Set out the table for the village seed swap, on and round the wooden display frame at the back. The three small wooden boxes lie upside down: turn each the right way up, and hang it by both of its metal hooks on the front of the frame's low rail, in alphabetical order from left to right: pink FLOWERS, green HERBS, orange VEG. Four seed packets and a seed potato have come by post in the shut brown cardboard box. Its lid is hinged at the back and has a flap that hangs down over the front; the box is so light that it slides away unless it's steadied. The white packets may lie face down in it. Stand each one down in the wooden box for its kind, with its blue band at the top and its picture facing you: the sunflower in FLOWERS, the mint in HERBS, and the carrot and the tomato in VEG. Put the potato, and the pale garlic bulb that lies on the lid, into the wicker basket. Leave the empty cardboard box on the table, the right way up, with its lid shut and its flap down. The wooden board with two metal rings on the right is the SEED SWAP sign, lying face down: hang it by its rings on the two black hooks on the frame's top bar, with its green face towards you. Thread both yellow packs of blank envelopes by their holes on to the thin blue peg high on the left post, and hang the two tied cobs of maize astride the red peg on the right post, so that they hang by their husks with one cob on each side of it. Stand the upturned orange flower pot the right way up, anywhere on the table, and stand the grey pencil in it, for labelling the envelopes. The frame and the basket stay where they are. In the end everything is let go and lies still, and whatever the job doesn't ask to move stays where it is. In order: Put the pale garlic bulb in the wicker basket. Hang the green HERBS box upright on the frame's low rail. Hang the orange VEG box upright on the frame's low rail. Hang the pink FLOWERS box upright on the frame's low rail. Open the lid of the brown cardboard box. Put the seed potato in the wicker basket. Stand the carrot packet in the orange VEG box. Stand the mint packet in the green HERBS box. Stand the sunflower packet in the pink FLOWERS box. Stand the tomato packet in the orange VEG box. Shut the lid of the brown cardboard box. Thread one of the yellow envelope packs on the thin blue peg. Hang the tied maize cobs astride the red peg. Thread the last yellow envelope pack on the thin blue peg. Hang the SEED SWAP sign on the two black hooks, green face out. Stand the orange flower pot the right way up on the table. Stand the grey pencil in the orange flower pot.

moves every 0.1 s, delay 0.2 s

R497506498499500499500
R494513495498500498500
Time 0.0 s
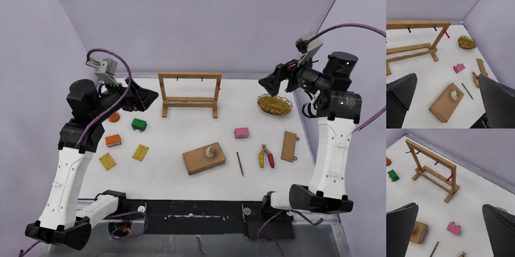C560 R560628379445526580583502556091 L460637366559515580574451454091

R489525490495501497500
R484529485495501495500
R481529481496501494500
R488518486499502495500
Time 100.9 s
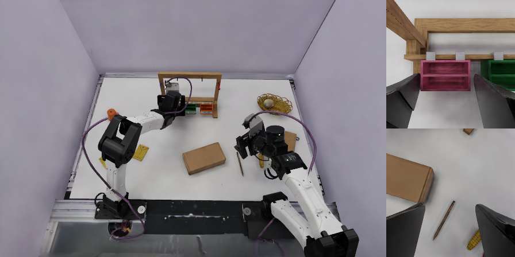C560 R548702354454555569580492560068 L471728414500557582600500500078

R473504490515483494490 L500463477503499499500
R478504493512486495493 L502463480504499498500
R474505489513483494490 L504462478505501497500
R474504491514483494491 L504469477505503498500
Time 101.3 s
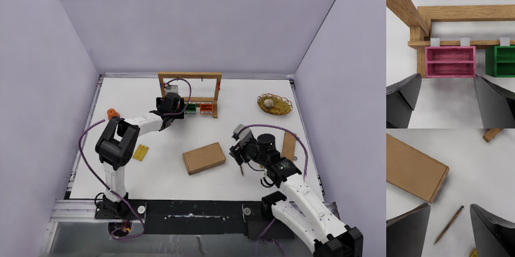C560 R540707348444553564567483572056 L470726409500559581600502499078

R478503493513486495493 L501481478503502499500
R474505489513484495490 L506484478504509498491
R472504490515483495490 L511485479506515496491
R476502493513486496493 L510487483506514497493
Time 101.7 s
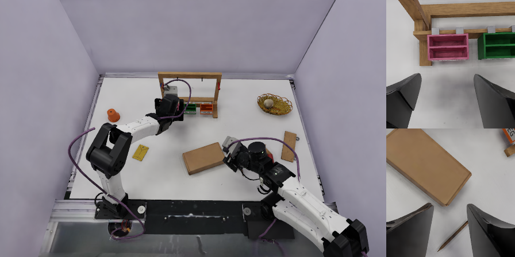C560 R532711343437552557552474581045 L470721403503557582600500497077

R473504490513484495490 L515484485508518495491
R472505490514484495490 L520480487510521493491
R476503492513487497493 L517481489510517494494
R473506489513484496490 L518481487510520494491
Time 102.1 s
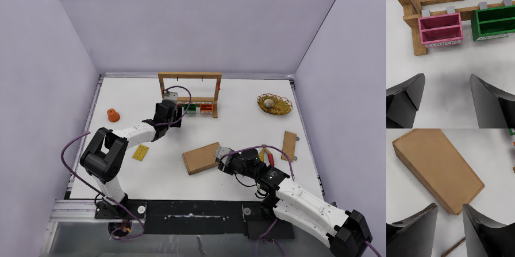C560 R525715338431551551537465586031 L471723396514558580599499484065

R471505490514483496491 L520480487512522493492
R475502493512486497493 L516481489510518493494
R471505488513484497490 L516481487511520493491
R470507488514483497491 L517479488512522492491
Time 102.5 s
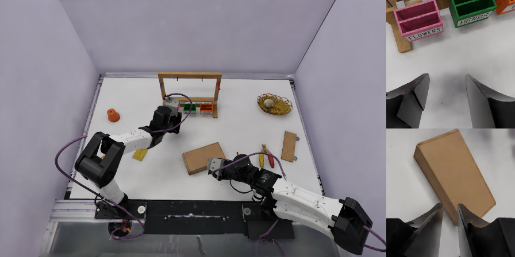C560 R518719333426552543519456588019 L475724390530555578594496466054

R473501491513486499494 L514479490511518493494
R472502490512485499500 L516480487511520493492
R472500491513485500500 L518479485512522493492
R474499491512486500491 L518482479512526492486
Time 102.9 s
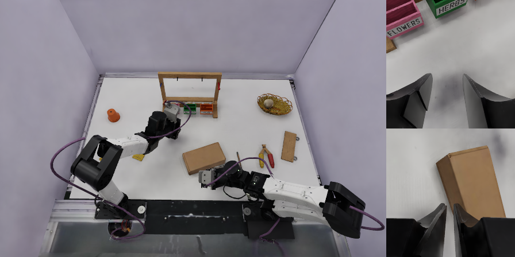C560 R511725327423555534502449586009 L477725385545552573587494451045

R479499493509489500491 L518484476512528492491
R487493499507494502500 L520483476513529491486
R490491502506497503500 L521482475513530491491
R492492501505498503500 L521482474513531491486
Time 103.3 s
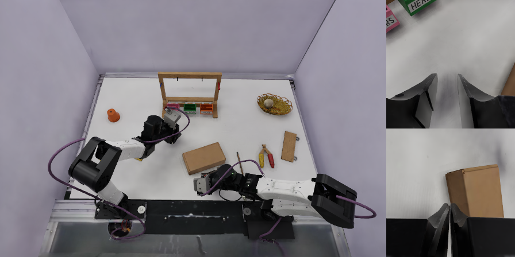C560 R506727324421555528490444582000 L480726378562547563574492434030

R493493501504498502500 L520484474513531491491
R494494501503498502500 L516486480511523493494
R495495501503498501500 L514490480509522494493
R495495500 L513493481508520495493
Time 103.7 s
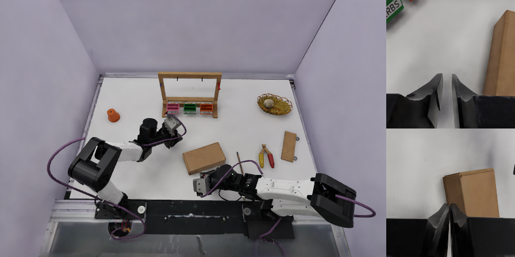C560 R505726325420553529490442581000 L485725371579538548555492417016

R496496500 L511496481507519495495
R496496500 L508497484505515496500
R498497501 L507497486505513497500
R498497501 L506496488505512497500
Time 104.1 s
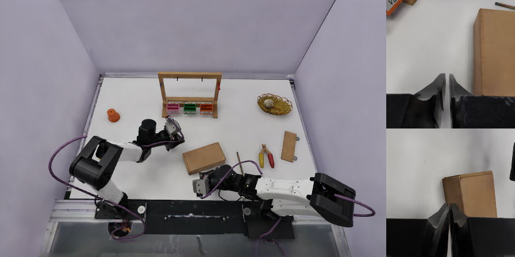C560 R504726325420553528489440579000 L488724366587532536540495408008

R499497501 L506497487505512497500
R498497501 L505499487504512497500
R499498501 L504499488503511497500
R498498501 L503499489503509497492
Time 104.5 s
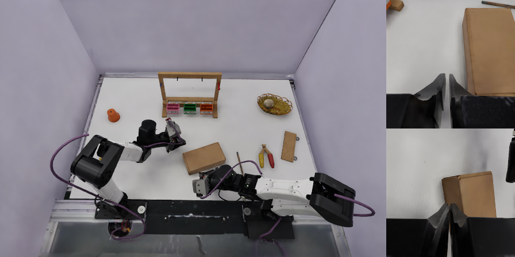C560 R504726325420552528489440579000 L490724363591530528531496405008

R498497501 L503498490503508498492
R499498501 L503498492503506498500
R498497501 L502498494502505498500
R499498501 L502498495502504498500
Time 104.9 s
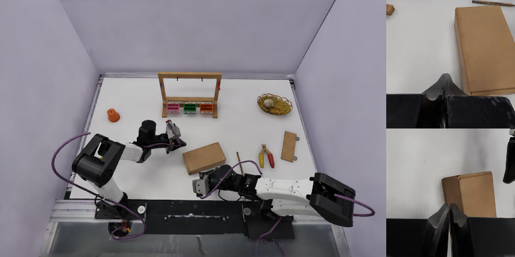C560 R504726325420552528489440579000 L490724361593528523525497403000

L501499496501504499500
L501499496501503499500
L501499496501503499500
L500499497
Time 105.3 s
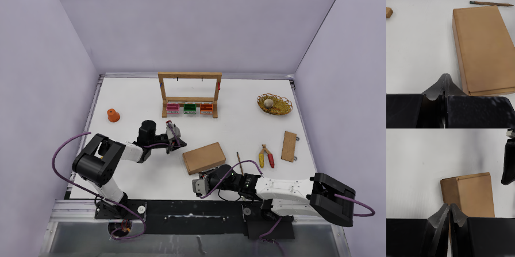C560 R503725325419552528489440579000 L491724361594527521523498403000

L500500498
hold
hold
hold
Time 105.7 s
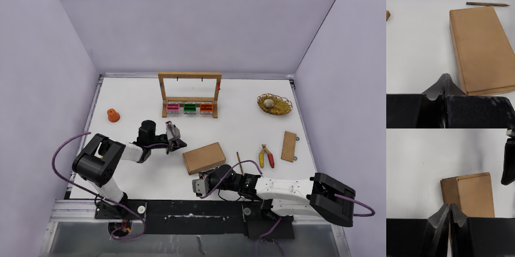C560 R503725325419552528489440579000 L491723360595526519520499402000

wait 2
R499507501 L504505499500501500500
R499514503 L508510497500502499500
R497526506 L512515495500503499500
R498534509 L516516492500504498500
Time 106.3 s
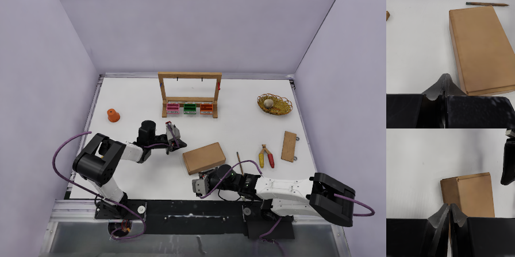C560 R503726325420552528489440579000 L491724360595526519520499402000

R500533511 L516508491501504498500
R500526511 L514502491502503497500
R496508511501499505500 L510496493502502498500
R495499511501499505500 L508495495
